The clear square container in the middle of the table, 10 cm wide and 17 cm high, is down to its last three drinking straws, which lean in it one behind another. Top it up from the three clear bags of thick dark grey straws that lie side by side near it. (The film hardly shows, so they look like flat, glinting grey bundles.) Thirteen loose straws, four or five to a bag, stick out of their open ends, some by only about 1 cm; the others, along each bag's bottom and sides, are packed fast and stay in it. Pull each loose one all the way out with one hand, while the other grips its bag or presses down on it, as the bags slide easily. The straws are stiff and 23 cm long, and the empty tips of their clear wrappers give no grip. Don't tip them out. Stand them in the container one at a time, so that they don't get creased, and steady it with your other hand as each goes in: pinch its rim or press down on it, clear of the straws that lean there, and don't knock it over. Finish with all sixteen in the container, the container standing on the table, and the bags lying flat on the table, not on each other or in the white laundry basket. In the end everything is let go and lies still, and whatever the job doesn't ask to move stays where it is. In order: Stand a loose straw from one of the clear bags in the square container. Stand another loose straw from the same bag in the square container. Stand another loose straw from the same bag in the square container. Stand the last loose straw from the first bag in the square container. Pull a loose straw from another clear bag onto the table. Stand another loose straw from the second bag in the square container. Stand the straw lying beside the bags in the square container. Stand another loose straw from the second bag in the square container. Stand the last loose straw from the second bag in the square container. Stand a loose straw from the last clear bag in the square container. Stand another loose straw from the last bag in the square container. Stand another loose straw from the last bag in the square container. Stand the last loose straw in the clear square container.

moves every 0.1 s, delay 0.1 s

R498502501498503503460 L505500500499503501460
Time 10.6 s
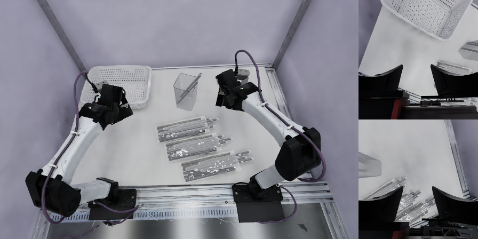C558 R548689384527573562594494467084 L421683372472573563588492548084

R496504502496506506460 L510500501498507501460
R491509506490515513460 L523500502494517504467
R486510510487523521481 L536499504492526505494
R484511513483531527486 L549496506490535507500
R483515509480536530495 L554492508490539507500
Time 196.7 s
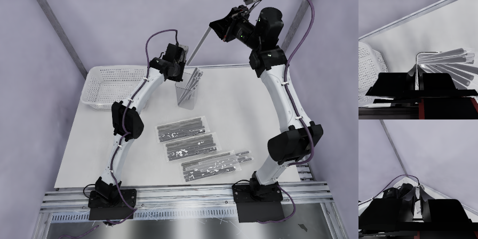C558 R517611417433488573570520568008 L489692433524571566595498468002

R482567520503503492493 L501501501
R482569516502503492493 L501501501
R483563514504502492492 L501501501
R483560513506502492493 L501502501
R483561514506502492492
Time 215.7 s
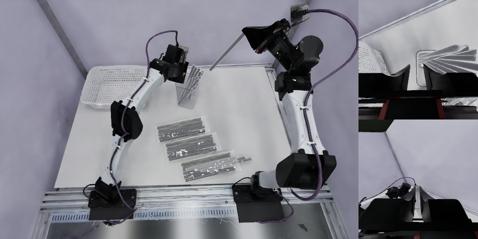C558 R545605401441468574571524566008 L489692432524571566595499468040

R492502514500504499493 L500499500500500500460
R477503527500505498493 L500498500500500500474
R464503536500505496493
R453497540503504495493
R451493540505504495493
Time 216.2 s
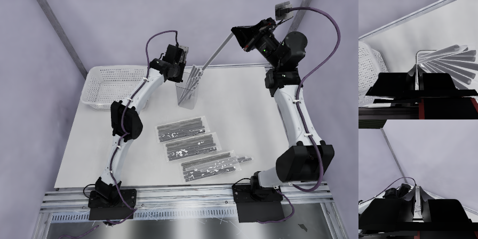C558 R530610411440472575570525567008 L489692432524571566595498468002

R455500534507504494493 L500501501
R458507529507503494493 L500503501
R469523519507503493493 L500503501
R476529512508502494493 L500503501
R483536507509502494493 L500503501
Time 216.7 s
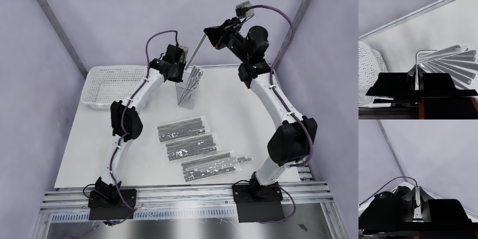C558 R514621420437477574571521567008 L489692432524571566595498468002

R484544507508502493493 L500503501
R483547508507502493493 L500503501
R481549508506501493493 L500503501
R481548507506501493493 L500503500
R482547507507501494493 L500503500
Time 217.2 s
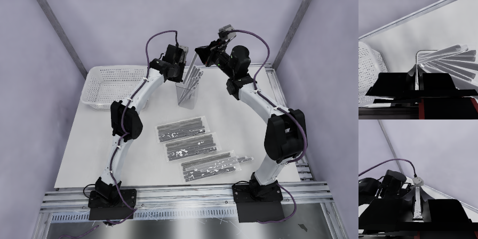C558 R507647423435485574572517567008 L489692433524571566595498468002

R482547507506501494492 L499503499
R482548507505500494493 L499503499
R485538506504500495492 L499503499
R489528504504499496493 L499503499
R494508503505500498493 L499503499
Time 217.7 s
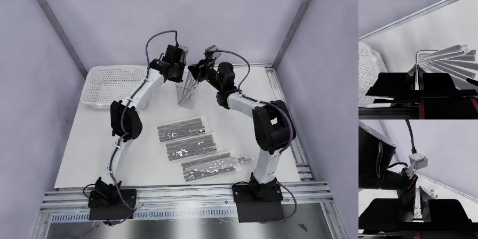C558 R500671424433494574573515567008 L489692433525570567595498468002

R498494502507500499493 L499503499
R499487501507500500492 L499503499
R499487500507500500493 L499503499
R499488500506500500493 L499503499
R499489500506500500493 L499503499
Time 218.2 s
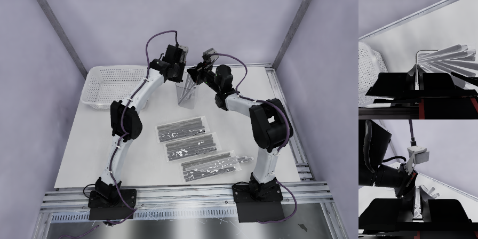C558 R499672425433493574573513567008 L489692433525570567595498468002

R499491500505500500492 L499503499
R499492500504500500493 L499503499
R500495500 L499502499
R500497500 L499503499
L499502499
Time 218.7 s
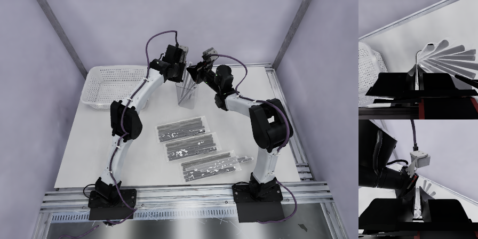C558 R499670425433490573573510568008 L489692433525570567595498468002

L499502499
L499502499
L499502499
R500500500499500500514 L499502499
R500500500499500500514 L499502499
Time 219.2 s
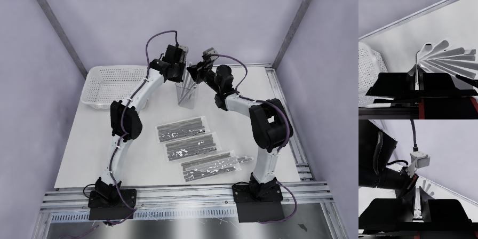C558 R499670425433490573573510568014 L489692433525570567595498468002

R500500500499500500513 L499502499
L499502499
L499502499
L499502499
L499502499
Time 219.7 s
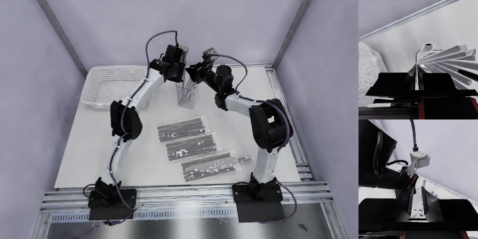C558 R499670425433490574573510568021 L489692433525570567595498468002

L499502499
L499502499
L499502499
R500497500 L500502499
R500497500 L500502499
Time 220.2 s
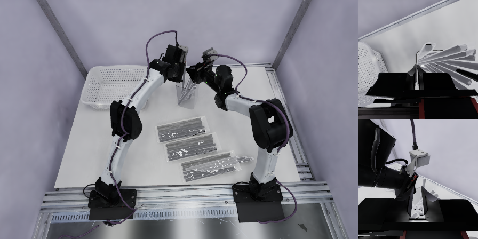C558 R499671425433491574573510568021 L489692433525570567595498468002

R500497500
R500497500 L500502499
R500497500 L500502499
R500497500
R500497500
R500497500
R500497500
R500497500
R502490497501500500505 L499501499499500500538
R505483494501500500505 L499501499499500500538
R514462484 L501499501500500500531
R521443475500501501500 L505487507505501496500
R528447466490509504500 L507478509508501495500
R535462463479517506500 L507477509508501494500
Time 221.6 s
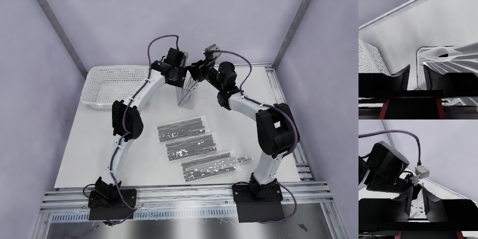C558 R502656418433489574573510568026 L487699430521576562595500468040

R537495467467524508500 L506470508509501494500
R535525472458528509500 L506461507510501494500
R535549472452531509500 L505438503514501492500
R537560469450532509500 L505417498518502491500
R545566459451534509500 L508416471515506494500
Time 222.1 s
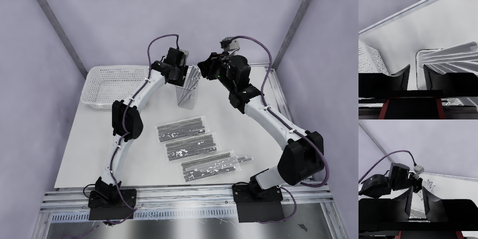C558 R514651405457514589585539535026 L488694432523572565595500467040

R552566450453534510500 L511426445510511498500
R556568441455534510500 L515452421502515503500
R558573436456534510500 L522472411497518506500
R557581432454533509500 L521490408493518509500
R560588431453534508500 L515500407490517511500
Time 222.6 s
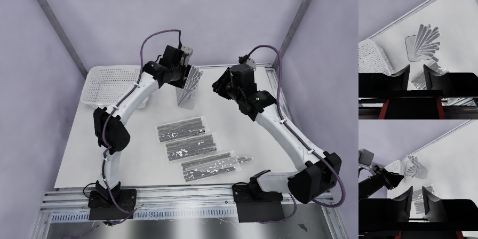C558 R532668383486555582579556476026 L495676403533572562587503450040

R560587430452533508500 L509502406489516512500
R558584427453533508500 L506499405489516513500
R554581425454531509500 L505497404489516513500
R549580423455530510500 L504497403488515513500
R544581424456527511500 L501508404487516514500
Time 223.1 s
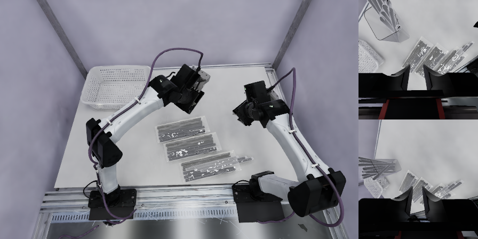C558 R553691364504585553557542429026 L502676372535582546573507432040

R539580426458526512500 L498518405486516515500
R532577432462522512500 L496536413486517516500
R525574438465520511500 L496547420486518516500
R515560451472513510500 L497562434486520515500
R508546463479507508500 L499569445486521513500
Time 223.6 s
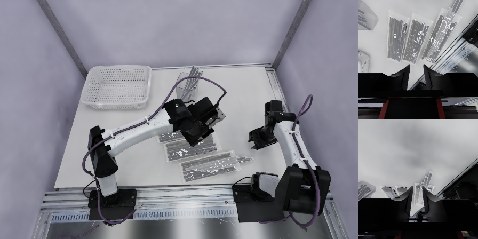C558 R568717343505599512524510403026 L503692340524594524552509415040

R502526477488502505500 L503570457488521510500
R499516484492499503500 L509570464489521508500
R497512485493498503500 L512558471491517506500
R496511483492499503500 L511544477492514504500
R496511482492499503500 L508524485494509501500
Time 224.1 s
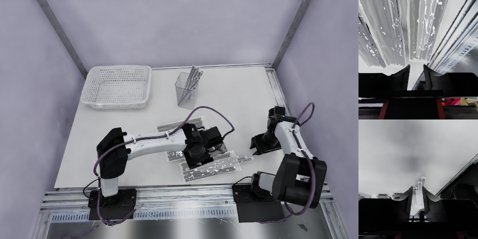C558 R570721342503600509521508403026 L503716327514599508531504405040

R496512481491499503500 L506511490496506499500
R496510483492499503500 L503506491497504500500
R497506488494500502500 L500506491497502501500
R498502492497500502500 L498506490497502502500
R499500495 L498506490496502502500
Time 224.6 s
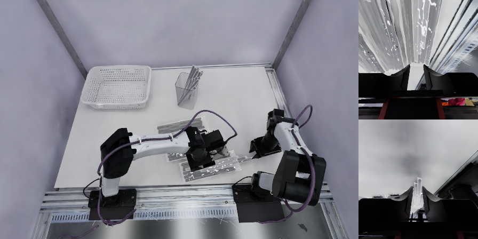C558 R569723338500600502522502402026 L505717327516598507528502404040

R499500497 L498506491497502502500
L498505493497501502500
L497504496
L498502498
L498500500
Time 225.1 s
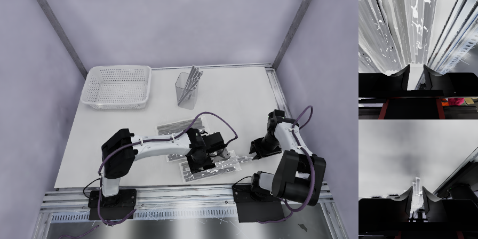C558 R569723337500600501522501402026 L505719325516599504527500404040

L498500500
L498500500
L498499500
hold
hold
hold
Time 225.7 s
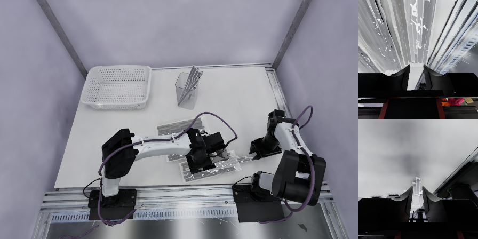C558 R569723337500600501522501402026 L504719325515599504527500404040

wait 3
R501504503501500499500 L502499501
R501508505502500499500 L503499502501500498500
R501512505 L504503502
R502515507 L504507502
R502516507 L504512502
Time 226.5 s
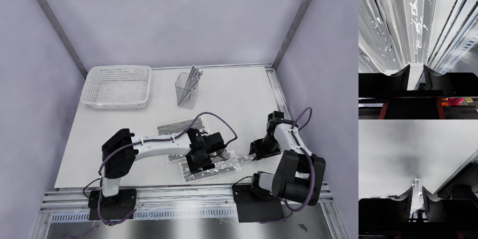C558 R569726337500600502522502402026 L504719325515599504527500404040

R501517507 L503516502
R501516504 L502518501
R500515502500500500500 L501517501501500499500
R500510502 L502511502
R501506504 L503507502
